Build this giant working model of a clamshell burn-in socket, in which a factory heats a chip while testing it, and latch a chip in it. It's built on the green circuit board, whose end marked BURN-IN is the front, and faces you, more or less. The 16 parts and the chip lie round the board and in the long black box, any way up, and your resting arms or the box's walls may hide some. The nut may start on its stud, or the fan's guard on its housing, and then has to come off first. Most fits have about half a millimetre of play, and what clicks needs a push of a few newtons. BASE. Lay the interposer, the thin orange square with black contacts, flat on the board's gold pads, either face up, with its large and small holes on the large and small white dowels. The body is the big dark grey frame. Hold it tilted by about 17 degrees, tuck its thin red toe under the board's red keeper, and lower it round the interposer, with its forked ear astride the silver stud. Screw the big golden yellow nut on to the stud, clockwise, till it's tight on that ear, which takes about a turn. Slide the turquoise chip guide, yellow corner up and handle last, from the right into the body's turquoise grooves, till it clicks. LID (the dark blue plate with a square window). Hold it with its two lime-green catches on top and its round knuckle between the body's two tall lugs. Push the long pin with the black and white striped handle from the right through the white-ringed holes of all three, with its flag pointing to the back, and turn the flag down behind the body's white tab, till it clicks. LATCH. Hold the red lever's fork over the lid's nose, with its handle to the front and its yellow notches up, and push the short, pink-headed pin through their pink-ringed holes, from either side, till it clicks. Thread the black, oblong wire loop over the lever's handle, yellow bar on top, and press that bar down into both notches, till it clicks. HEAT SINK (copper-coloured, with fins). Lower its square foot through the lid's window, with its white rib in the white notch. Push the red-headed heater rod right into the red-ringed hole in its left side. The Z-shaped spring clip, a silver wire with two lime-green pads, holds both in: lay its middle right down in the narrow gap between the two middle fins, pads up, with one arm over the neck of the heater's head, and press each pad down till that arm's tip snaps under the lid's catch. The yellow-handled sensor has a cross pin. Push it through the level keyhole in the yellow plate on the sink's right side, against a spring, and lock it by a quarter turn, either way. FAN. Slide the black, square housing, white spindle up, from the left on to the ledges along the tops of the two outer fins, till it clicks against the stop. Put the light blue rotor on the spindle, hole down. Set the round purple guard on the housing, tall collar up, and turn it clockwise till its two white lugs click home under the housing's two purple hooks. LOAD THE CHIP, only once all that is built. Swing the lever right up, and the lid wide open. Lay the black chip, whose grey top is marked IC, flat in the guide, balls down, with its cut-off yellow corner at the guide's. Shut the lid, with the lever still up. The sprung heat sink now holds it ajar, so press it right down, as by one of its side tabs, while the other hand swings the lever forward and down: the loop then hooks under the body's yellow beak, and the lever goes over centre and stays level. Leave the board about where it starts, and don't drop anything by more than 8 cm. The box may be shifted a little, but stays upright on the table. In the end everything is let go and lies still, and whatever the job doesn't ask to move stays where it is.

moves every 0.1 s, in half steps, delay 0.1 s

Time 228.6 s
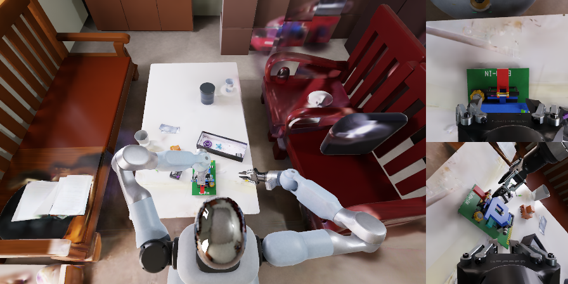C558 R542794380428561534473431567020e645716285 L488819377499600505400499500076e420689347

L457506565508486501500
L473506542506492500500
L473508538504492502500
L466508550506490502500
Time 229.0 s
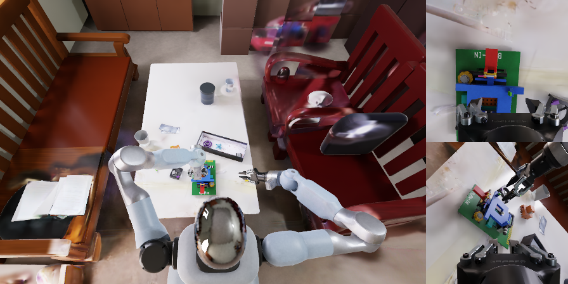C558 R542794380428561534473431567020e645716285 L482819386498600509400498493076e418689346

L455510563508488501500
L471508540506490500500
L471508538504490500500
L468508550506490500500
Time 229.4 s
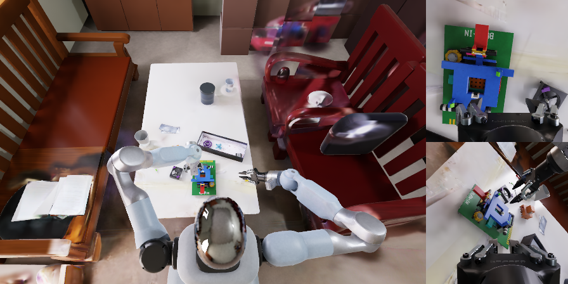C558 R542794380428561534473431567020e645716285 L475821395496599513401498487076e416691346

L455510563508488503500
L471508540506492500500
L471506540506492500500
L464508551506488500500
